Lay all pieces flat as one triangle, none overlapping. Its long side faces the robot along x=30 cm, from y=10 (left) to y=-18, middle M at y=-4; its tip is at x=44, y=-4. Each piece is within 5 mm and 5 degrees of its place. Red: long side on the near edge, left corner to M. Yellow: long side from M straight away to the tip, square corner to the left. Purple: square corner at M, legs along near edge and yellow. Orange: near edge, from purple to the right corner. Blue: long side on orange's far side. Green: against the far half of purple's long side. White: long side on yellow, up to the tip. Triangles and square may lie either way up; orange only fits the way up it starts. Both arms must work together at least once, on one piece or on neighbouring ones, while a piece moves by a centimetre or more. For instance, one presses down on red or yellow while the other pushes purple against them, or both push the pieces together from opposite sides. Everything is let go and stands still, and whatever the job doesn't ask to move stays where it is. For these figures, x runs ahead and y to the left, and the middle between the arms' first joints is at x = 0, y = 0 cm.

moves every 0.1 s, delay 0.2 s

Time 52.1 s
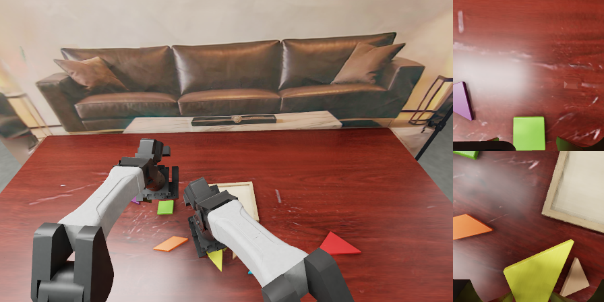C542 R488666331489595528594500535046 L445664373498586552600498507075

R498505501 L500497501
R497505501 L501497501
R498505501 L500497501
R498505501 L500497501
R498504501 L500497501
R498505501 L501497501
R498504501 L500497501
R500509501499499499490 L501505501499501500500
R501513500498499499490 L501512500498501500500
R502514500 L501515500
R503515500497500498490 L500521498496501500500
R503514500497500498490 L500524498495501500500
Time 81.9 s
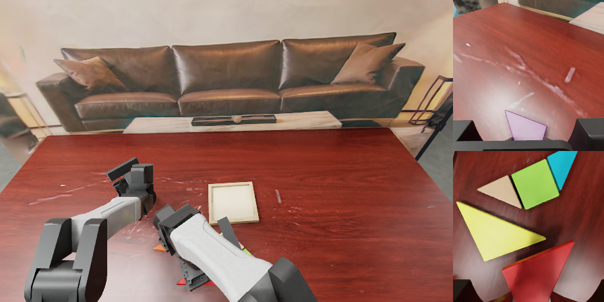C542 R478669316522597512537503407046 L414672384440546565572497569035

R505507503 L500501498499499500490
R504503503
R504501504 L500492500501499500490
R504500504 L500484502502499500490
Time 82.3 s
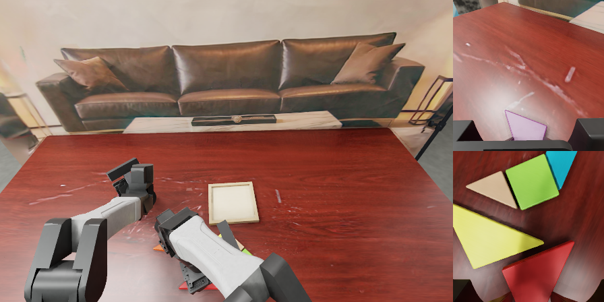C542 R479673315524597509538499407046 L414672384440547565572497569035

R503500504 L500469503505500500490
R503500504 L500454505509499500490
R503500504 L500450505510499500490
R503500503 L501437503512502500490
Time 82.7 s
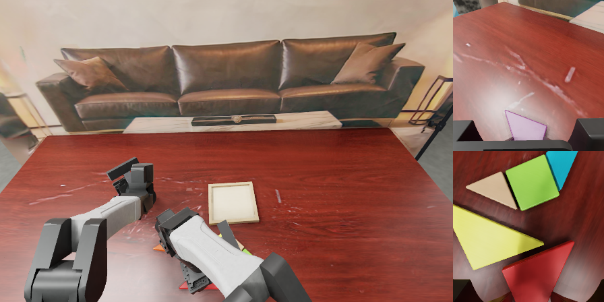C542 R479673315524597509538499407046 L414672384440547565572498569035

R503500503 L502428501514504500490
R503500503 L502428498514506501490
R503500503 L503441490513512502490
R503500503 L505457484511518503490
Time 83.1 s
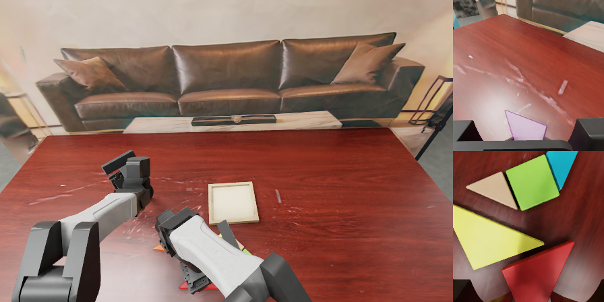C542 R479673315524597509538499407046 L415658384442542570574492567035

R503501503 L507473478507523504490
R502500502 L509479480507526505490
L511477483508527506490
L513473483509528506490
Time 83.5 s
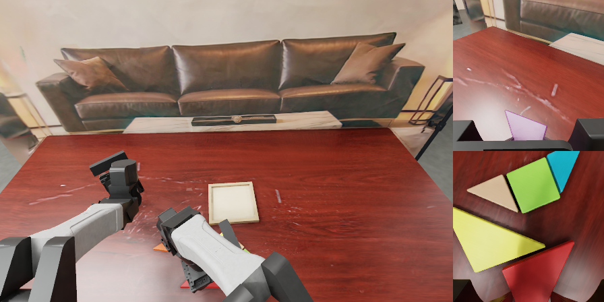C542 R480673316524597509537499407046 L415654377452539579583492555035

L514470484510529506490
L514469484510529507490
L514471483510529507490
L515474481509529507490
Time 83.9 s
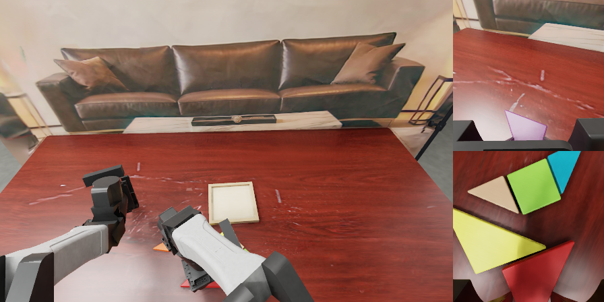C542 R480673316524597509537499407046 L417655368474538589595495530035

L516477479508530507490
L516478478508530508490
L516479477508530508490
L517481476507530508490
